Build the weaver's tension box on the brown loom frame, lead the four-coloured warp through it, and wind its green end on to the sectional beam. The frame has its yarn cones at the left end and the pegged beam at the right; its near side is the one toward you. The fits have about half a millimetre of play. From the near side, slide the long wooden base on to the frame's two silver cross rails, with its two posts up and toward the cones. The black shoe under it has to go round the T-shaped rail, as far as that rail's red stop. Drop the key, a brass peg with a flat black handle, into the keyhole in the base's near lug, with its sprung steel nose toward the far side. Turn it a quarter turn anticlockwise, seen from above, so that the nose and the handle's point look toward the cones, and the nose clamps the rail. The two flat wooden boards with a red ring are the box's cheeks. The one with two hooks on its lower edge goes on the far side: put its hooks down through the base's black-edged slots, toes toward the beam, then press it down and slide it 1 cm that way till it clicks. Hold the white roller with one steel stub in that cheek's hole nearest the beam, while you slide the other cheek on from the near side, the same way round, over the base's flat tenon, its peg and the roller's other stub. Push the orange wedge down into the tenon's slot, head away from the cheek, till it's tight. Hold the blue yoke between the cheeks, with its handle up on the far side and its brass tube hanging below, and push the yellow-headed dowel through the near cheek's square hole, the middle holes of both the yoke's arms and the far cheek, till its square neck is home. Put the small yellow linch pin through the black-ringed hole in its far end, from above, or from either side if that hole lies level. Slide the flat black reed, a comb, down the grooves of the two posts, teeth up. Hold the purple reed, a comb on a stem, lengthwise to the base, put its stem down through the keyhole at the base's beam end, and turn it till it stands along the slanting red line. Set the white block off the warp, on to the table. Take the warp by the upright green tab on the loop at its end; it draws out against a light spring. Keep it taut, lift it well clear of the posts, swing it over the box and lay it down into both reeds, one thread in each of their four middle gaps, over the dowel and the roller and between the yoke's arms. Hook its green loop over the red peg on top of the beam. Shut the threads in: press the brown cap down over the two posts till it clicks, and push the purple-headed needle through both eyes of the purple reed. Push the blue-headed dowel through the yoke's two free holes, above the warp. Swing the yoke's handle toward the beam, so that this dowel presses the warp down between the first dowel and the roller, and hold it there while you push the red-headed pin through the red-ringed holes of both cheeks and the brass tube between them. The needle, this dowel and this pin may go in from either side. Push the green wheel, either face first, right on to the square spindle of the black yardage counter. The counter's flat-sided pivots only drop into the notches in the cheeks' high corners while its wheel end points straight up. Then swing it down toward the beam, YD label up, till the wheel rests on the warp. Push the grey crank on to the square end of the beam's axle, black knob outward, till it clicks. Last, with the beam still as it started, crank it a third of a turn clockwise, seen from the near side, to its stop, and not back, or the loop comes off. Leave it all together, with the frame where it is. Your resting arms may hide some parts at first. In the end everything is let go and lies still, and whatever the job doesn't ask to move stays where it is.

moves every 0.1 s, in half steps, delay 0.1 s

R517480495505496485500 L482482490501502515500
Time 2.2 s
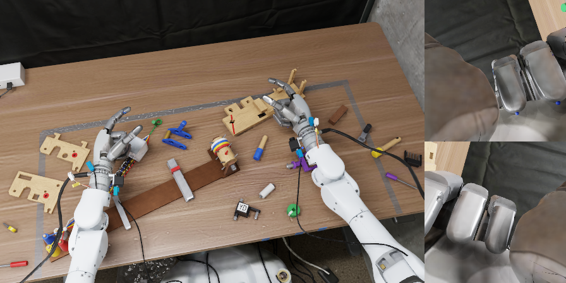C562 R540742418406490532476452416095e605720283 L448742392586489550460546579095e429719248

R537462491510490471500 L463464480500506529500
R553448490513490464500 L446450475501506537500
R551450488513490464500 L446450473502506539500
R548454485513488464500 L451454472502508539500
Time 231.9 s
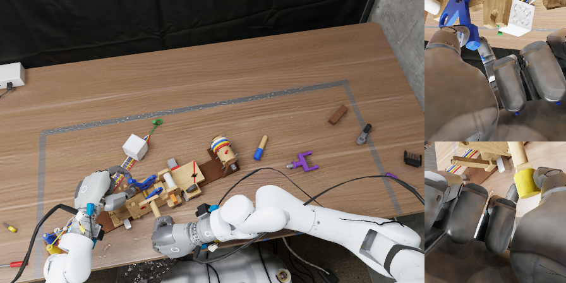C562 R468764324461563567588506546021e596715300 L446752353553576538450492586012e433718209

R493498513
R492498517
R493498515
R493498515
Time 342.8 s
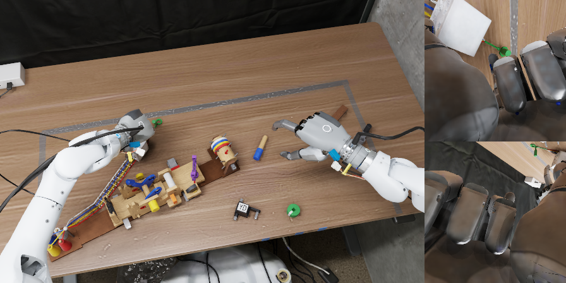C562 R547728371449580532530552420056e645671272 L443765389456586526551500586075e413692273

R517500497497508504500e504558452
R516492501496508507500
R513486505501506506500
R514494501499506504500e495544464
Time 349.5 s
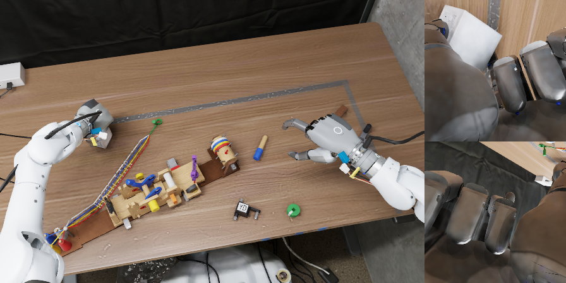C562 R552727371448578534523551417057e645683261 L411770400453587516531499595051e418687284

L496514499
L496510499
L498508500
L498506502
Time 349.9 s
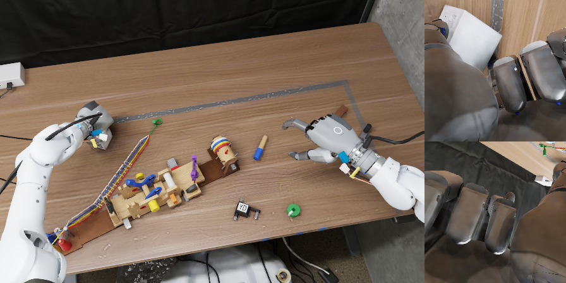C562 R552727371448578534523551417057e645683261 L411773400453587516531499595051e419687284

L498506500
hold
hold
hold
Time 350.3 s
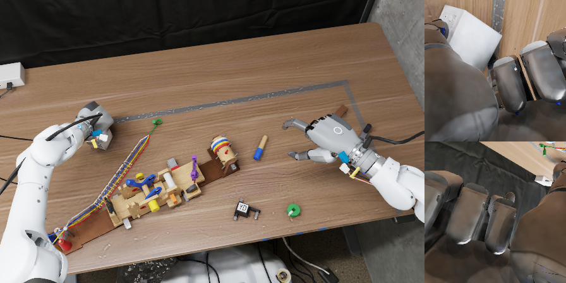C562 R552727371448578534523551417057e645683261 L411773400453587516531499595051e419687285

hold
L500502500500500500514
L500502500500500500511
L500500500500500500520
L502496500500500500514
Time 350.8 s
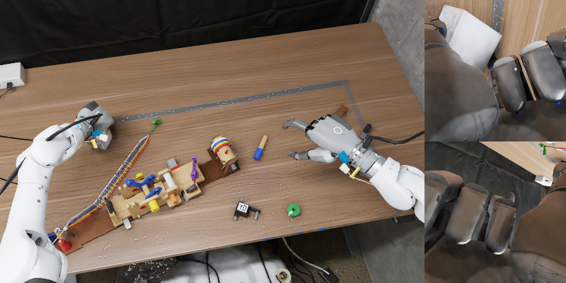C562 R552727371448578534523551417057e645683261 L411773401453587516531499595061e419687285

L502494500500500500506
L500492500
L496494499
L496496499
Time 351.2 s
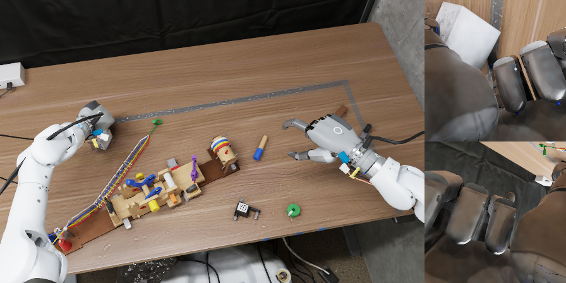C562 R552727371448578534523551417057e645683261 L411773401453587516532499595067e419687285

hold
L498496500
hold
hold
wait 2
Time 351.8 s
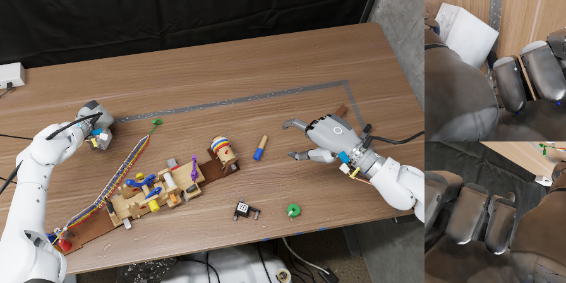C562 R552727371448578534523551417057e645683261 L411772401453587516531499595067e417687283

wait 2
L500472498
L501444496500498498500
L509424484508486489500
L521422468514474482500
L528436455514472482465
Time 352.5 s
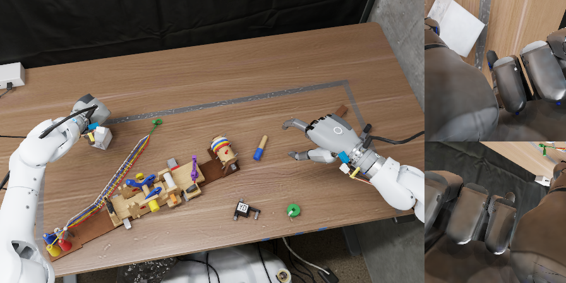C562 R552727371448578534523551417057e645683261 L413758398457589515521493598067e412688275

L533444456512474482465
L536448462514474480489
L535450466514472480500
L537462469512472480500
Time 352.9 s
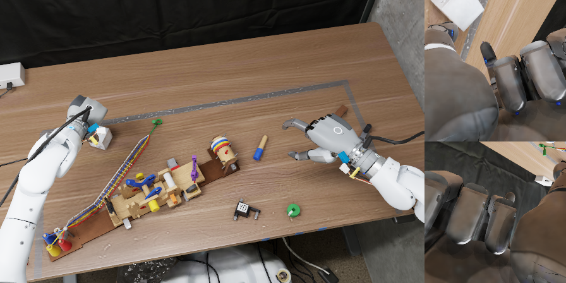C562 R552727371448578534523551417057e645683261 L419747390467593516499483598032e408694259

L542466474515472478500
L543472478515472478500
L547478481513472478500
L547484489513472478500
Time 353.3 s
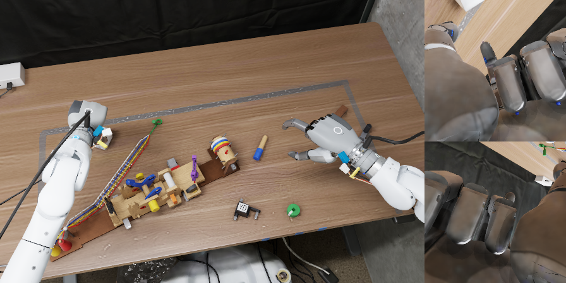C562 R552727371448578534523551417057e645683261 L426740386476595519475475594032e410701252

L548486495513472478500
L549494500513472478500
L551500502513472478500
L552510504513474478500
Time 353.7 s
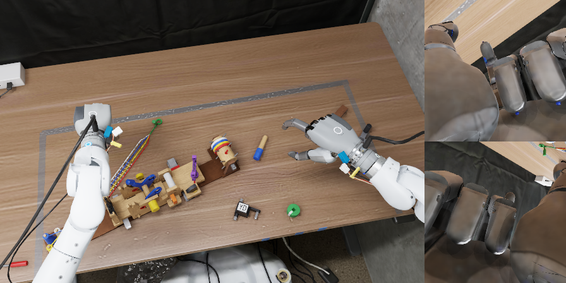C562 R552727371448578534523551417057e645683261 L433737386485596525452471583032e419710251

L553514511513474478500
L550522516513472478500
L549528520513472476500
L547532528513472476500
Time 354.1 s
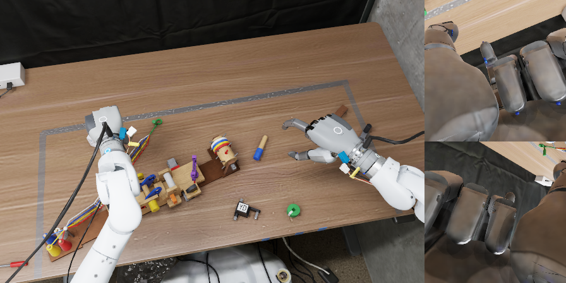C562 R552727371448578534523551417057e645683261 L441740389494595532432473568032e433719255

L545534532513472478500
L543542537512472480500
L541546541512472480500
L538552544511472478500
